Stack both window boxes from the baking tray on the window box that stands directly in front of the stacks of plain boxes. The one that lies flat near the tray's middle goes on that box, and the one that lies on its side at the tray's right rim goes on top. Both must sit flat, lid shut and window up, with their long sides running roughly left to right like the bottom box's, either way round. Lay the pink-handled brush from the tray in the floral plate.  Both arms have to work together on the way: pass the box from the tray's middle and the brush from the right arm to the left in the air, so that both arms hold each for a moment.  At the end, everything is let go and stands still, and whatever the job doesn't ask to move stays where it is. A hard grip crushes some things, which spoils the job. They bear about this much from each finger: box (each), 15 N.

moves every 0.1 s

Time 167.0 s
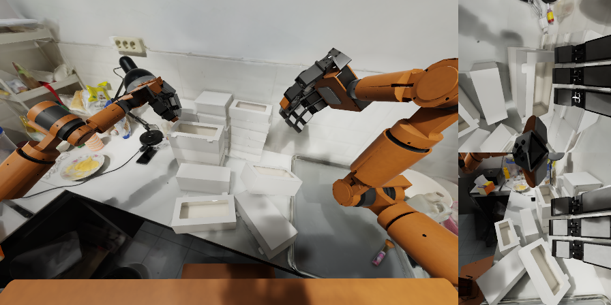C545 R544562361420551469458414471041e585595309 L444588391543588481464536586046e348592287 E500545

hold
hold
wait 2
R502503501e500503499
R507513504498503500500e500509495
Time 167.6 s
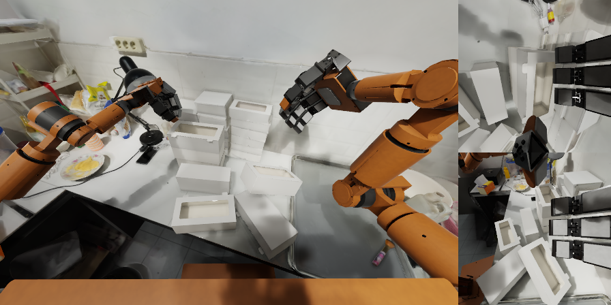C545 R545564362419550469457414472041e585597308 L444588391543588481464536586046e348592287 E500545

R516527508495508500500e501516491
R525541511492512499500e501523487
R533553511490515498500e501529482
R541564508488518496500e502534476
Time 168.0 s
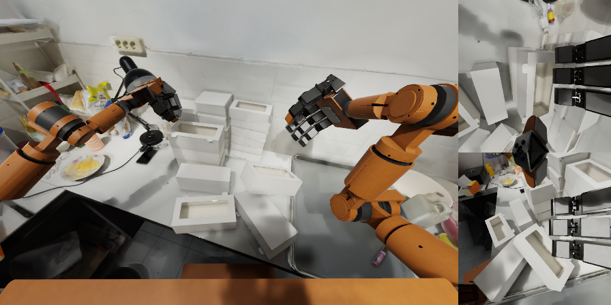C545 R556582366415548478452413491041e585607301 L444588391543588481464536586046e348592287 E500545

R549574501486520494500e502537471
R556583491485522493500e503540464
R560585479484522491500e503540458
R565586466483523488500e502538454
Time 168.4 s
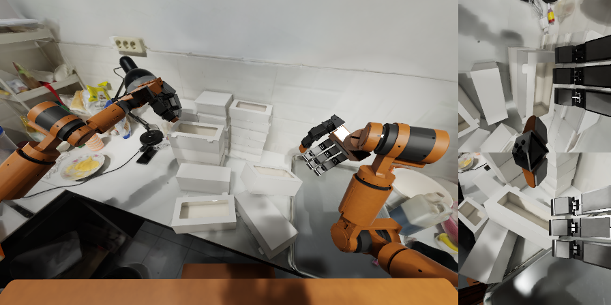C545 R581617361417556494445421527041e586623285 L444588391543588481464536586046e348592287 E500545

R568584453482523486500e503536449
R568576441482521484500e503532446
R567565432482520482500e503527444
R565555424482519481500e502522443
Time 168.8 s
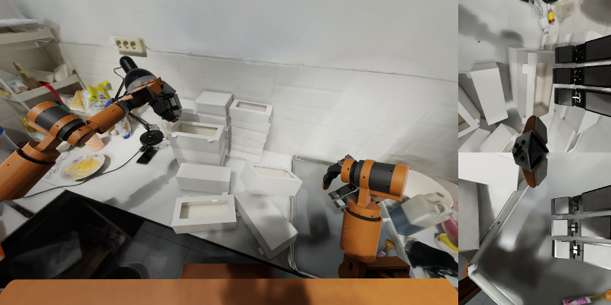C545 R609647336433574501443447562041e587636263 L444588391543588481464536586046e348592287 E500545

R559543421482516481500e502517443
R554530420483514481500e503512445
R547518424485512482500e503508448
R539509431486509483500e502504454
